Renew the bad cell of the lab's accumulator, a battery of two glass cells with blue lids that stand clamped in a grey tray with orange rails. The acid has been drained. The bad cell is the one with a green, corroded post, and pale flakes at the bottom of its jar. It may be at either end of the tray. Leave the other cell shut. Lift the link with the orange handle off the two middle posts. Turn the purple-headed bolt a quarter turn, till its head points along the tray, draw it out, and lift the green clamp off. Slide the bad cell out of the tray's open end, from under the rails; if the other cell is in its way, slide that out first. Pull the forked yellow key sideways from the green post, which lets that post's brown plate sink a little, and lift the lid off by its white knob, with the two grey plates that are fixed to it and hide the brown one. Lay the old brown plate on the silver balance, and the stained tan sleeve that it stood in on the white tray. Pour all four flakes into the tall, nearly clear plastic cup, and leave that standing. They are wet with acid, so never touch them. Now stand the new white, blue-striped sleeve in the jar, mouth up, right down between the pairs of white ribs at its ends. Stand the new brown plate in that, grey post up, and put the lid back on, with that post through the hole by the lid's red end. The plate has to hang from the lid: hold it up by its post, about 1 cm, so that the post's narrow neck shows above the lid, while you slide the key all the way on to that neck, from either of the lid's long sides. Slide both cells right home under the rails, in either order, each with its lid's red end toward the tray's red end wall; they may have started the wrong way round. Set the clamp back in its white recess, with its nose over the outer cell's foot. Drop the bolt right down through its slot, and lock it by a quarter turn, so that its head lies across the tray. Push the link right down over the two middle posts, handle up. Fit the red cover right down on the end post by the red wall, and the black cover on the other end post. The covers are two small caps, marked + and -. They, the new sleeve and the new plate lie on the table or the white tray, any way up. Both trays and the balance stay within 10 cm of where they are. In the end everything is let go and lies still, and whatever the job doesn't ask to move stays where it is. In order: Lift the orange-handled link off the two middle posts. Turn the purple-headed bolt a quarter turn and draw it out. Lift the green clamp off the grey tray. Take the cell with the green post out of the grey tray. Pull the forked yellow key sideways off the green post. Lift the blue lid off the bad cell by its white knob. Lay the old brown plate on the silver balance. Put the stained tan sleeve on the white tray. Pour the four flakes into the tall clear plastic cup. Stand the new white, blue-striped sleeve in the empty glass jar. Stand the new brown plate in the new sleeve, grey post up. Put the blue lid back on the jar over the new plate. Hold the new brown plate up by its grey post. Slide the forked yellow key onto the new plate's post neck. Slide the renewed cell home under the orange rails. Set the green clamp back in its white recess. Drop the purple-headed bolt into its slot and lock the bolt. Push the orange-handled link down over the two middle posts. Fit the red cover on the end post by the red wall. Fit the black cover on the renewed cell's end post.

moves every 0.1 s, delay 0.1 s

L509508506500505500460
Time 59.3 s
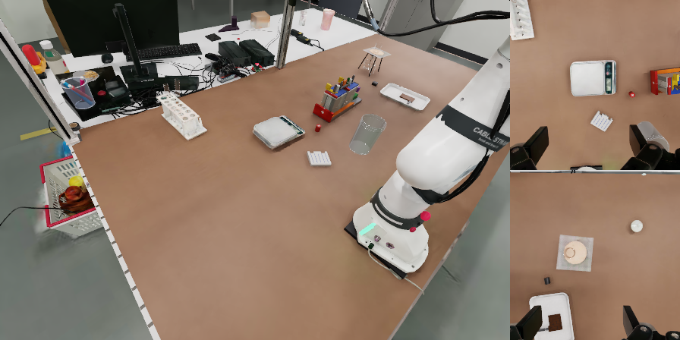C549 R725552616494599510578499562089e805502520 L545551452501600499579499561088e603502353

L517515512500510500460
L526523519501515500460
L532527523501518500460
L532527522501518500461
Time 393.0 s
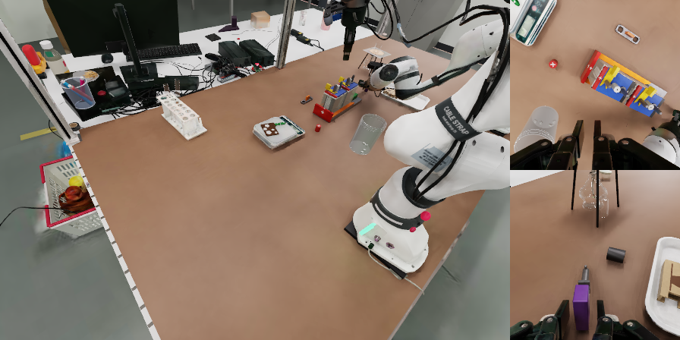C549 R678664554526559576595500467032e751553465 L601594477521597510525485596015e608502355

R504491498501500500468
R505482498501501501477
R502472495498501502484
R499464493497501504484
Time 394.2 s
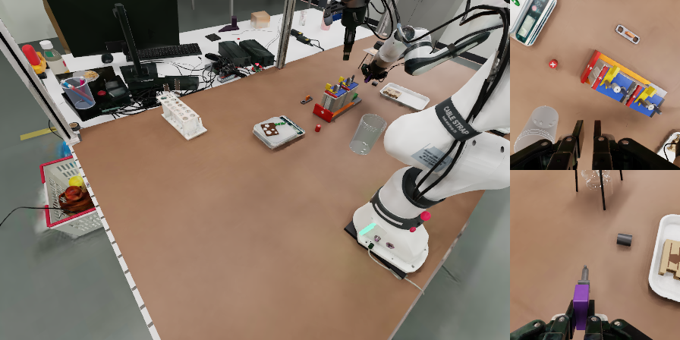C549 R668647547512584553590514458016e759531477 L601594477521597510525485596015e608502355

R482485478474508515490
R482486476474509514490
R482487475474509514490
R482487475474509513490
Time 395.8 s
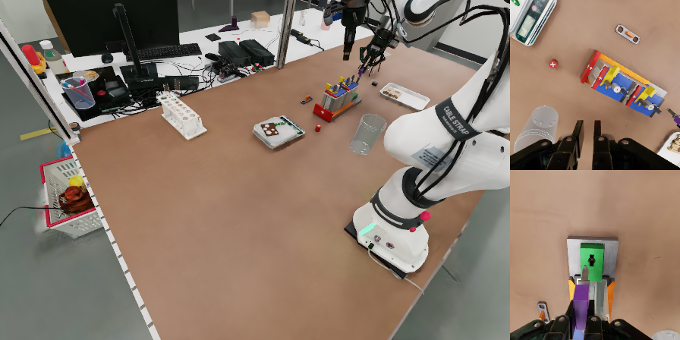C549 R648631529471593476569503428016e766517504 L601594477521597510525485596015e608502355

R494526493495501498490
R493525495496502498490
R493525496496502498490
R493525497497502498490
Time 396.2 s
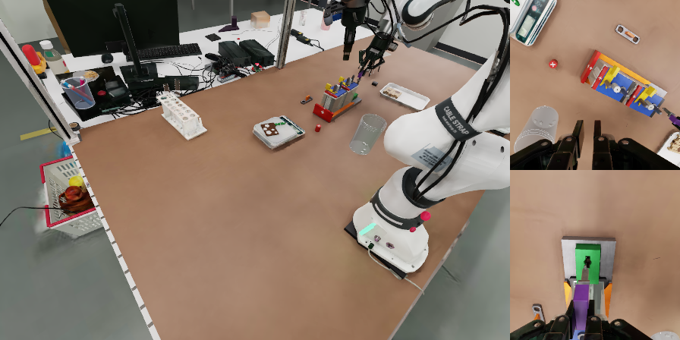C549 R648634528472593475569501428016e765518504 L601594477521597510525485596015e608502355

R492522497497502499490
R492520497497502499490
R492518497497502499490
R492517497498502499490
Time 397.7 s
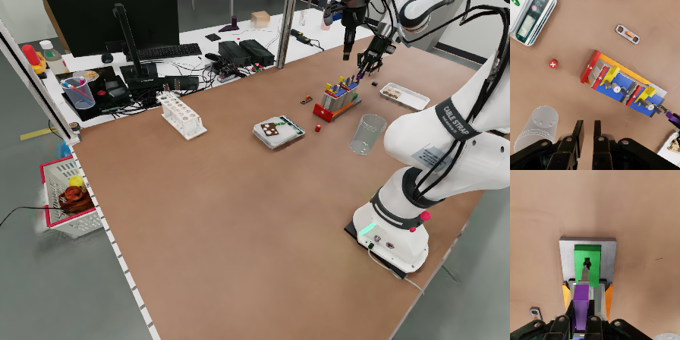C549 R647637528472592474569500427016e763520504 L601594477521597510525485596015e608502355

R497511499
R497509499
R497507499
R498506499
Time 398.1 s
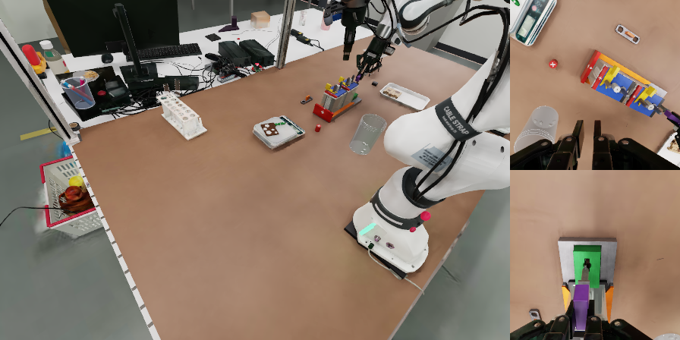C549 R647639527472592473568500427016e762521504 L601594477521597510525485596015e608502355

R499504499
R500502499
hold
hold
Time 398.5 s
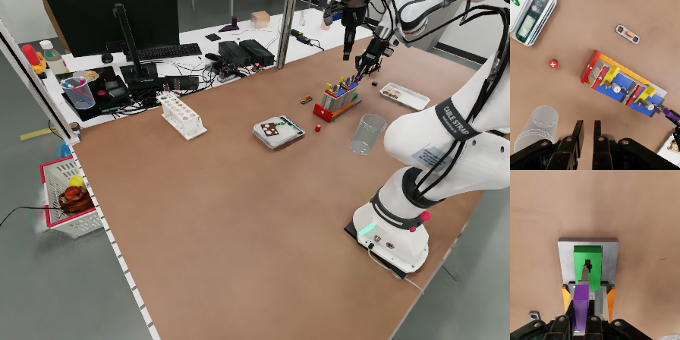C549 R646640527472592473568499427016e761522504 L601594477521597510525485596015e608502355

hold
R502501499
R502503499499500498490
R502505498
R502506498
R501504499
R501502499
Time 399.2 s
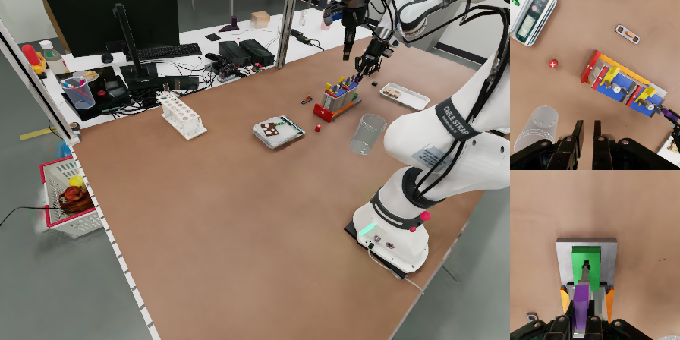C549 R646641527473592473568498427016e760523504 L601594477521597510525485596015e608502355

hold
hold
hold
hold
hold
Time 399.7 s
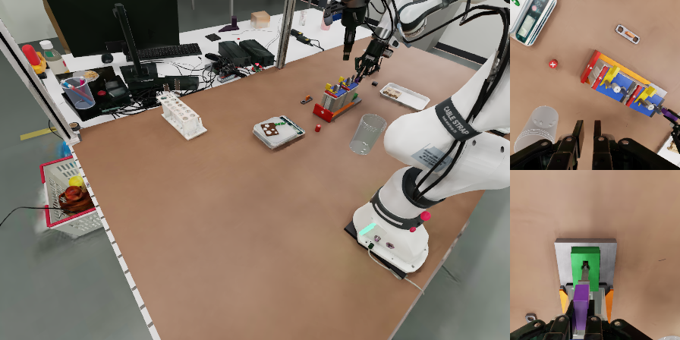C549 R646642527473592472568498427016e760523503 L601594477521597510525485596015e608502355

hold
hold
hold
hold
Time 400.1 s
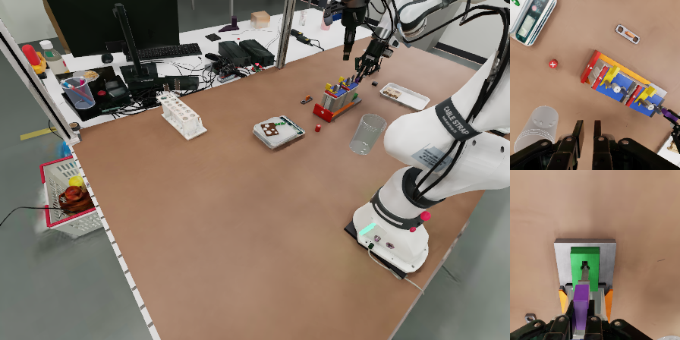C549 R646641527474592472568498427016e760523503 L601594477521597510525485596015e608502355

hold
R499502501500502499490
R498503502
R498505502
R498506502
R498508502
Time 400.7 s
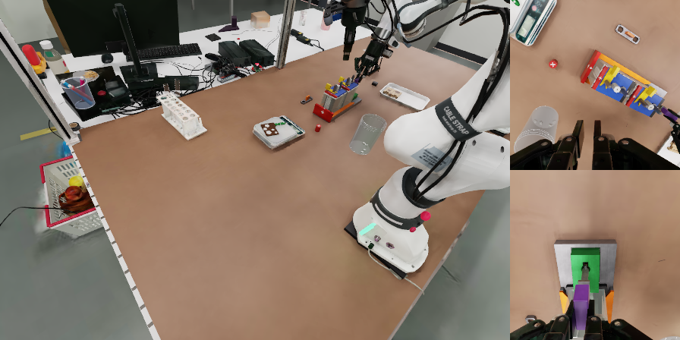C549 R646642527474593473568497426016e759524503 L601594477521597510525485596015e608502355

R497509502
R497506502
R498508502
R499509502
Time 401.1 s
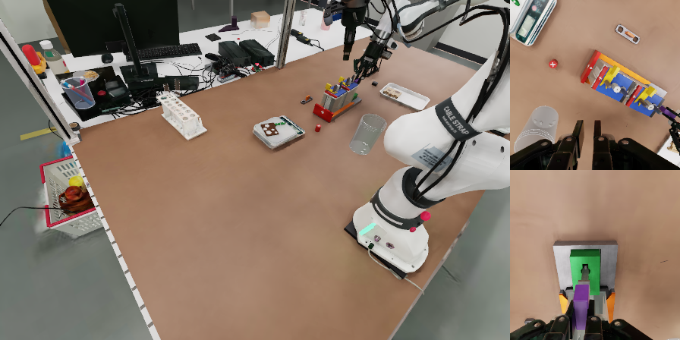C549 R646644527474593472567497426016e758525503 L601594477521597510525485596015e608502355

R499510503
R499511503
R499511503
R499510503
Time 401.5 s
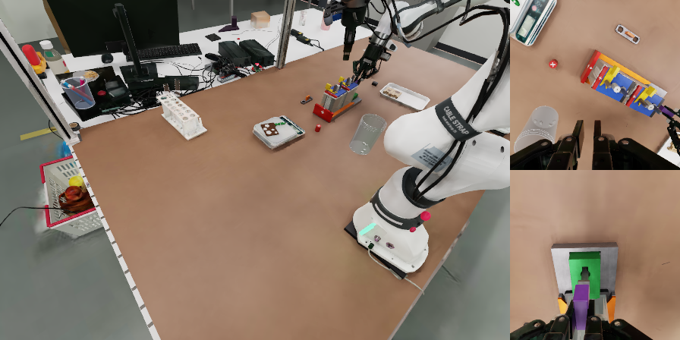C549 R646647527475593472566496425016e757526503 L601594477521597510525485596015e608502355

R499510503
R499511503
R499510503
R499511503
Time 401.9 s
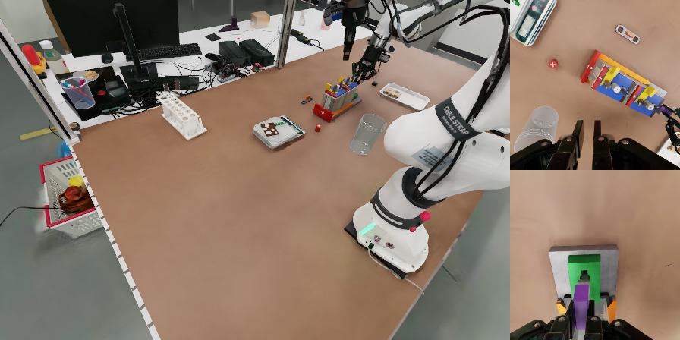C549 R646649527475593472566495425016e756527503 L601594477521597510525485596015e608502355

R499512503502499502490
R499512503502499502490
R501512502502499502490
R502512501501498502490
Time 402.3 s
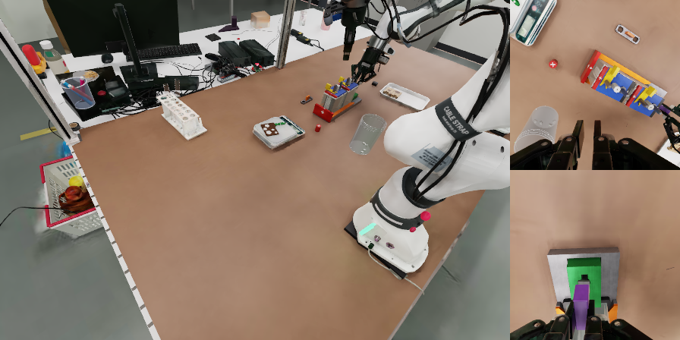C549 R646651527475593472566495425016e755528503 L601594477521597510525485596015e608502355

R502510501501498502490
R502507502501498502490
R502506502
R502506502
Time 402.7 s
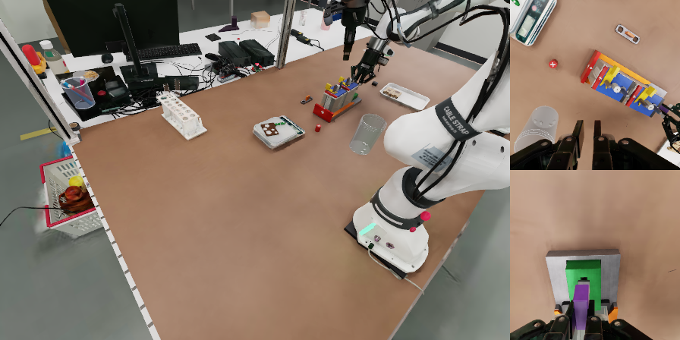C549 R646652527475593472566495425016e755528502 L601594477521597510525485596015e608502355

R502506502
R502506502
R500500500500500500490
hold
hold
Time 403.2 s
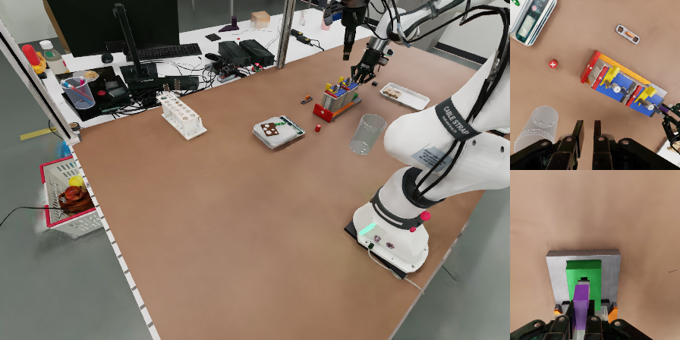C549 R646652527475593472567496426016e755529503 L601594477521597510525485596015e608502355

hold
R500500500500495500490
R500500500500490500490
R501501500501483500490
R501501500501477499490
R501501500500473499490
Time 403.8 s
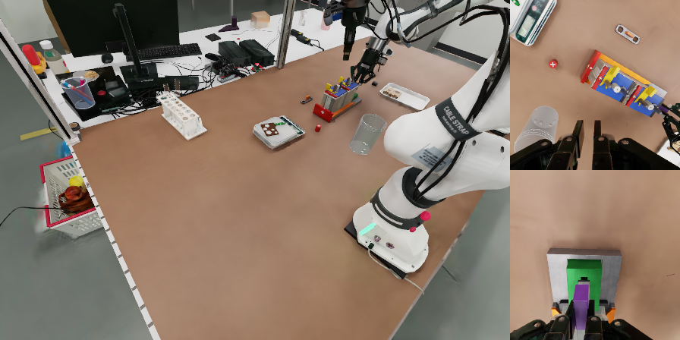C549 R646652526477593470573496432016e754529504 L601594477521597510525485596015e608502355

R501501501500471499490
R501501501500471499490
R501501501500470499490
R501501501501470500490
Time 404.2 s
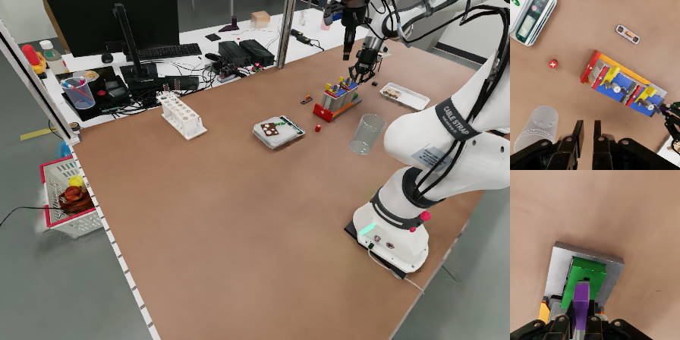C549 R646652526487593465590496456016e752532508 L601594477521597510525485596015e608502355

R501501501501470500490
R501501502501470499490
R501501502500470499490
R500501502500470499490
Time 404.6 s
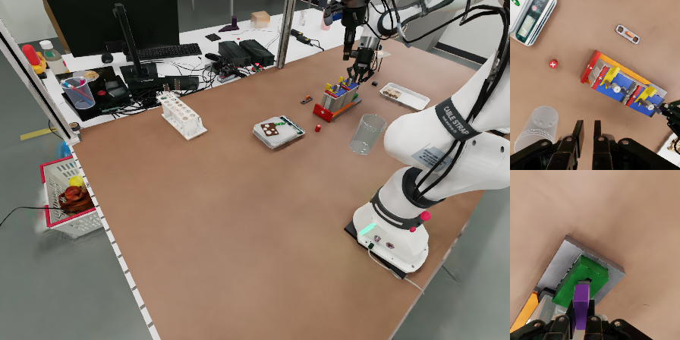C549 R647652525496593463598496480016e750536510 L601594477521597510525485596015e608502355

R500501503500470499490
R500501503501470499490
R500501503501470499490
R500501503501469499490
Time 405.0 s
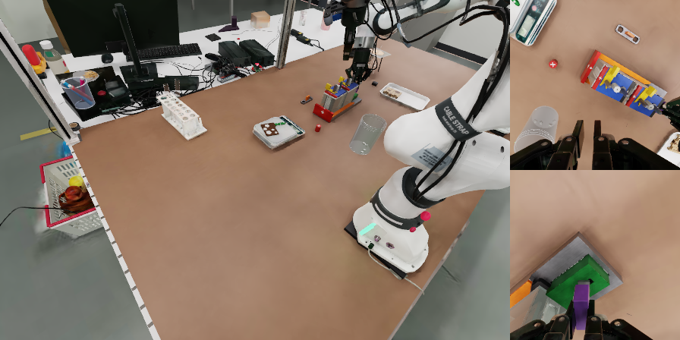C549 R647652525508593463599496512016e746542513 L601594477521597510525485596015e608502355

R500501503501469499490
R500501503501470499490
R500501504501470499490
R500501504501470499490
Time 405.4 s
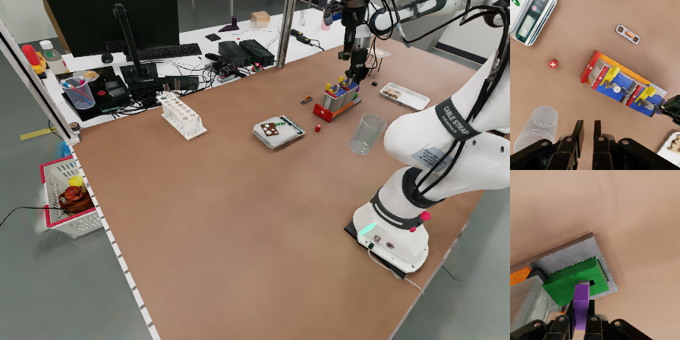C549 R648652525517593467593496536016e744548514 L601594477521597510525485596015e608502355

R499501504501471499490
R499501504500474499490
R499501504500477499490
R499501503500484499490
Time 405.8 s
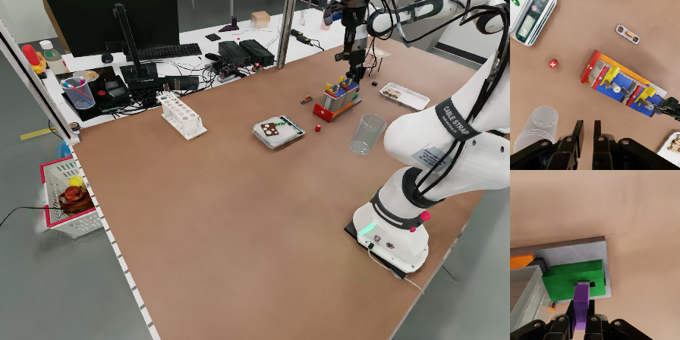C549 R648652525526593472579496561016e741554515 L601594477521597510525485596015e608502355

R498501503501490499490
R498501503501494500490
R498501503501495500490
R499501503501496500490
